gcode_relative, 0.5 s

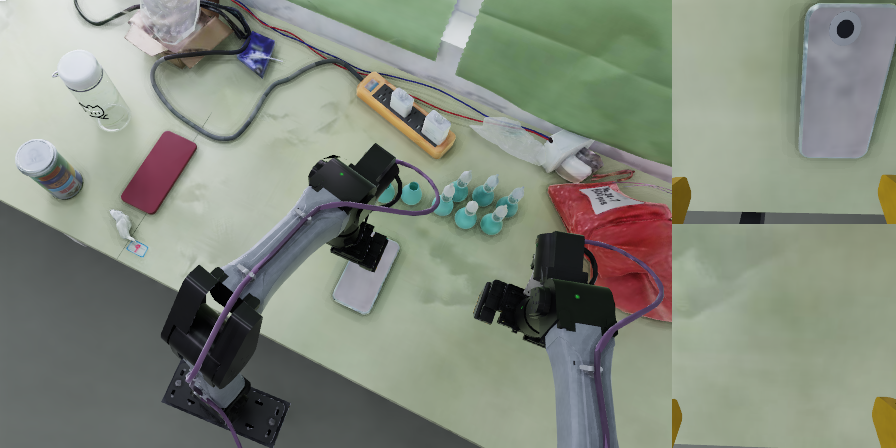R 283 -176 137, 11 0 -99, -3 -100 0, 92. L 302 135 116, -2 1 -100, -7 -100 -1, 92. Camera 36 39 1049, 31 12 -94, 36 -93 0

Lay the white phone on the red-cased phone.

T1 G91 G1 X-0.3 Y-4.7 Z0.6 A0.3 B-0.2 C-0.9 S92.7
T2 G91 G1 X-5.4 Y-32.4 Z-55.1 A0.3 B0.9 C-3.5 S93.0
